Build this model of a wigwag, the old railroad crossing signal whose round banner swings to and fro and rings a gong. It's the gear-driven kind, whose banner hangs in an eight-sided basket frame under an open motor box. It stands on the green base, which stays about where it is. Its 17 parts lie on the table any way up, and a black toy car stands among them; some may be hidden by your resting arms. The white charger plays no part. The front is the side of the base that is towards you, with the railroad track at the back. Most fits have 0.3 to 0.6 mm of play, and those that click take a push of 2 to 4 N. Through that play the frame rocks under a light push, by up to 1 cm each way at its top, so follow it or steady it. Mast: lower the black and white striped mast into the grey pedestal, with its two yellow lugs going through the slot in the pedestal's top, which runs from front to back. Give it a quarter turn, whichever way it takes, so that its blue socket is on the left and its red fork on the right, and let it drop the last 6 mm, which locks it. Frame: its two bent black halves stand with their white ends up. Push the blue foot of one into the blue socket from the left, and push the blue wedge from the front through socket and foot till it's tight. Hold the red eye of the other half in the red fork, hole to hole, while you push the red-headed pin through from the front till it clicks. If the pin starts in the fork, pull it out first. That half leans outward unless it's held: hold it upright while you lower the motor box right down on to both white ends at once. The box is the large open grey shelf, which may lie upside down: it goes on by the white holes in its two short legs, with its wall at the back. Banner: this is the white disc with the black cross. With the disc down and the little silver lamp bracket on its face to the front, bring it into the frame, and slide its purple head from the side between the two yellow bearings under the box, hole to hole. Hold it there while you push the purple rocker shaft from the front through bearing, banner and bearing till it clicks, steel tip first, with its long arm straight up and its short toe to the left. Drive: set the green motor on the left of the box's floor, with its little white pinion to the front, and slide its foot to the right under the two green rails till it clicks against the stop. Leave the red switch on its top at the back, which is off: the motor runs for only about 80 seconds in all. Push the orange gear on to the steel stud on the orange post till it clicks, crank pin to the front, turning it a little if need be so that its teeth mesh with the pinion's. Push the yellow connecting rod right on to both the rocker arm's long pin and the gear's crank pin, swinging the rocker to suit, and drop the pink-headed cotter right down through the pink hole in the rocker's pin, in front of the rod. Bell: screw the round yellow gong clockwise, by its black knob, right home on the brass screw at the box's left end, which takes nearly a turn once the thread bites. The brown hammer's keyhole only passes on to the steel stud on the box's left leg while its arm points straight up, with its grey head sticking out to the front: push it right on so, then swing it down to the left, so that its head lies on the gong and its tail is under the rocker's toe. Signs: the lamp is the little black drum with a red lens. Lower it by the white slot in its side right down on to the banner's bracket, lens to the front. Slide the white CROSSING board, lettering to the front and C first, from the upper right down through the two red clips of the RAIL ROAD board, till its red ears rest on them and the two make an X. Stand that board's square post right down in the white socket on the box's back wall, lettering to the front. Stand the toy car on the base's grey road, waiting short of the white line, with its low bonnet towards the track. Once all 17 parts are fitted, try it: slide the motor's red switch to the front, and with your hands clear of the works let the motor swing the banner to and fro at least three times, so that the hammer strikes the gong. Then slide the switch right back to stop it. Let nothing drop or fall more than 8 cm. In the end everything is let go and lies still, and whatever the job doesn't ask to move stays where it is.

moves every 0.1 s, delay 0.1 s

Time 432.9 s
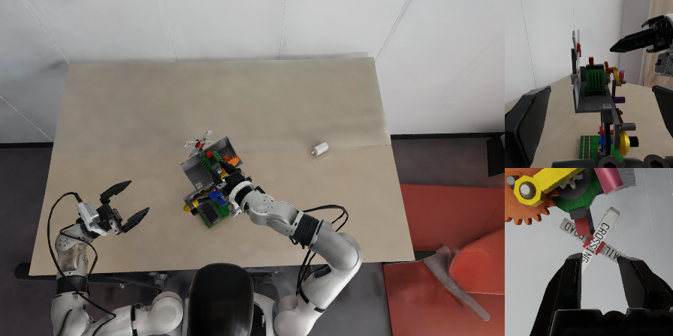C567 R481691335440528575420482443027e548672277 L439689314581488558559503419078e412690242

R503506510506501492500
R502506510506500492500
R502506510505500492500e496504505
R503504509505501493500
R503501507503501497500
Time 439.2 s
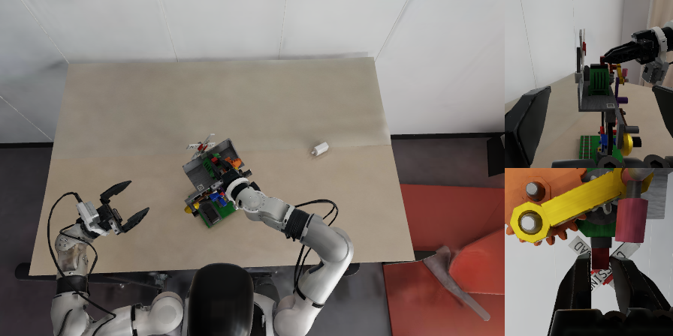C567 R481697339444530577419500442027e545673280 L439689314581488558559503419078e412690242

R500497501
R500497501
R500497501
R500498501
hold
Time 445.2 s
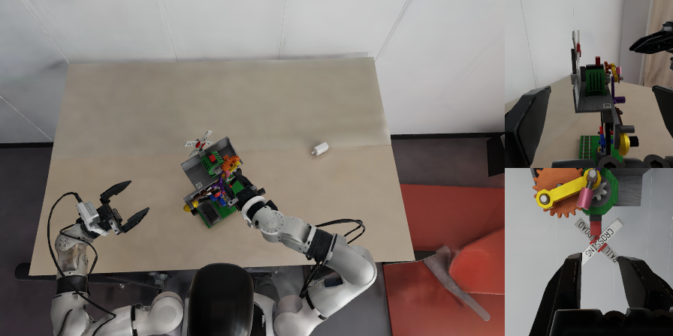C567 R490691326444529578419500442028e555672270 L439689314581488558559503419078e412690242

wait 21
R498501502
R497502504
R497501506
R497500507
R496500507
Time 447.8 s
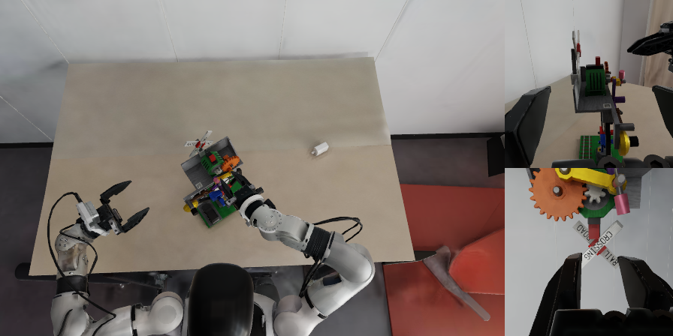C567 R489692327444530577419500442028e554672271 L439689314581488558559503419078e412690242

R497501506
R497501507
R497501507
R497500507
R497499507
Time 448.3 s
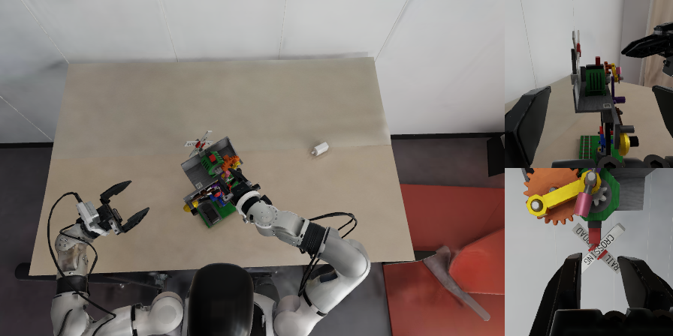C567 R487693330444530577419500442028e552672273 L439689314581488558559503419078e412690242

R497500507
R497500506
R497500507
R497500507
R497500506
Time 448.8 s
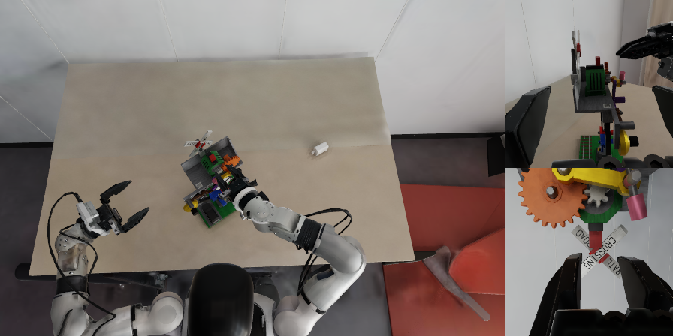C567 R485694332444530577419500442028e550672275 L439689314581488558559503419078e412690242

R497499506
R496499507
R497499507
R497499507
R497500507
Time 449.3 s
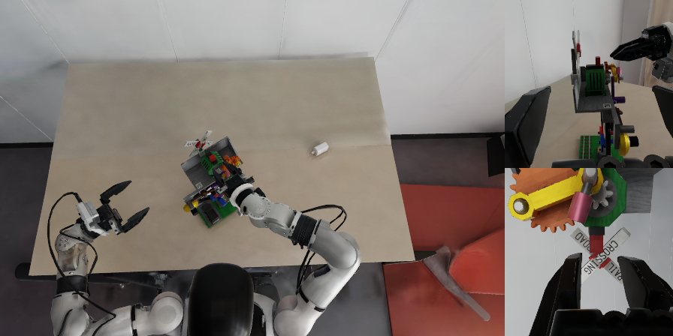C567 R483695335444530577419499442028e548672277 L439689314581488558559503419078e412690242

R497500506
R497499506
R497498507
R497499506
R497499507
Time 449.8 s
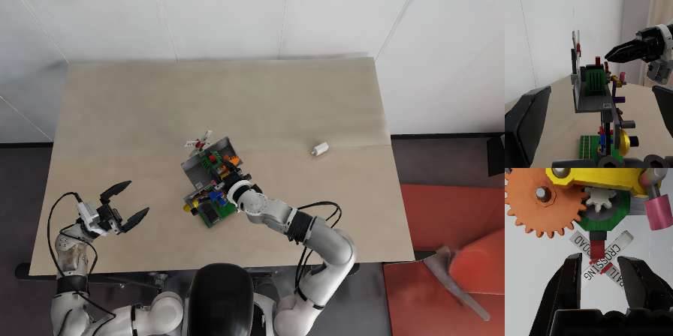C567 R481696338444530577419499442028e546673279 L439689314581488558559503419078e412690242

R496499507
R497498506
R498498505
R498499505
R497499505
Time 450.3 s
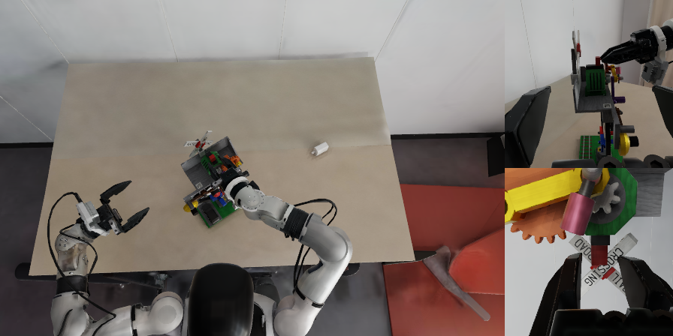C567 R480697340444530577419499442028e544673281 L439689314581488558559503419078e412690242

R498498505
R499498504
R499498503
R499498502
R500497501
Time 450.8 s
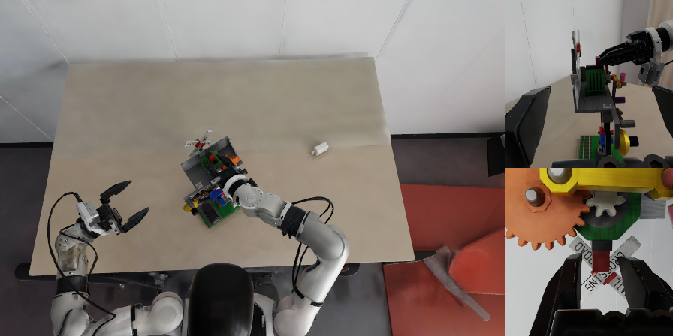C567 R479697341445530577419499442028e543674282 L439689314581488558559503419078e412690242

R500497501
R500497501
R500497501
R500497500
R500498500
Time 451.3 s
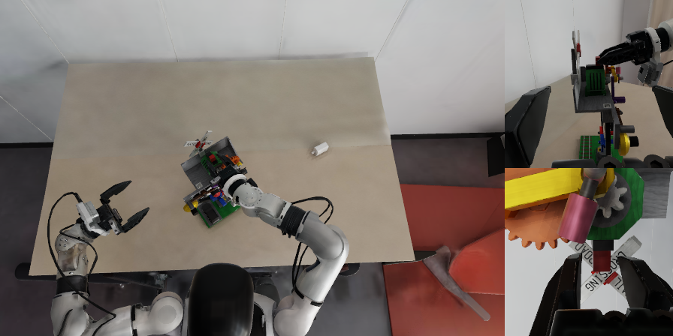C567 R479697342445530578419500442028e543674282 L439689314581488558559503419078e412690242

hold
hold
hold
R500499499500500500472
R500499500500500500472
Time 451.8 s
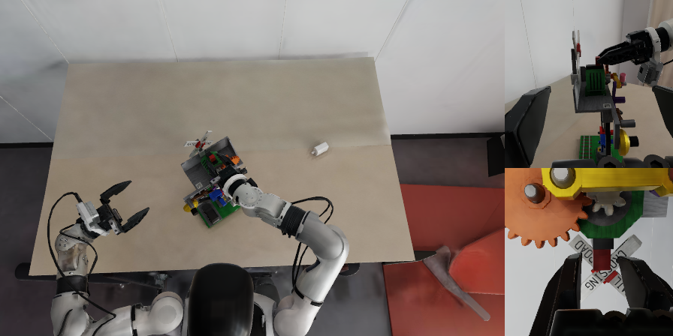C567 R479697342444530578419500442021e543674282 L439689314581488558559503419078e412690242

R500500500500500500485
R501500500500501500488
R501499500500501500488
R500500500500500500488
hold
